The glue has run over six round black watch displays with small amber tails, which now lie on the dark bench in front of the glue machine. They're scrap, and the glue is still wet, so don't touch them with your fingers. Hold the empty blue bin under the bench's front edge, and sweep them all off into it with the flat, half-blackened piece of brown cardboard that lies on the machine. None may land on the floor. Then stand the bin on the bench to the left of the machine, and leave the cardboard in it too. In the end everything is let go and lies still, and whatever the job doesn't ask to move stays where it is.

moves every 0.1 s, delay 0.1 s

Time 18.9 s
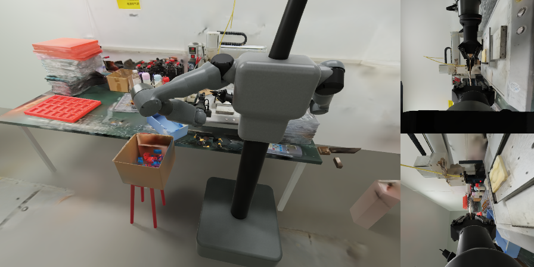C538 R515640542420500560500600499007e668631481 L507641532517500599500600500032e450584405

L481507477491502504500
L472511484487504507500
Re500505495 L467515489482506509500
R501500498502499498494e502503495 L462516497479508511500
R502500496503498497494 L460517501477508512500e511464493
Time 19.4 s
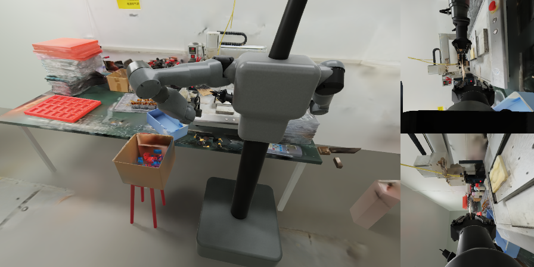C538 R515640542420501560501600500007e668631481 L494647523523525594488597477032e453563400

R504500492508496494494 L457517504477508513500e511480491
R506501488512493491494 L453515505478507514500
R509504483516490487494 L454516505478508514500
R512504481520489484494 L455517504477509513500e487503517
R513504480522488483494 L454517505477509512500e484513521
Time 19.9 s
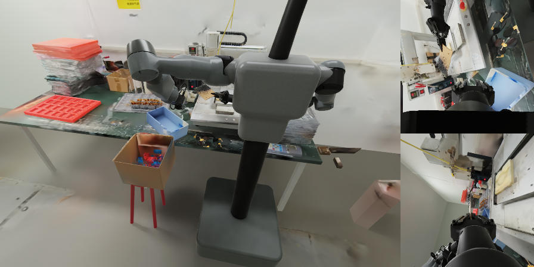C538 R517641537415502552513598517007e673625483 L476657524526564572465576445032e453550402

R513504479522488482494 L453514508478508512500
R513504479522488482494 L453516507478508513500
R513502478522487482494 L453517505477508513500e477518544
R513503479523488482494 L454517506477507512500e478523548
R513502480523488483494 L454516508478507512500
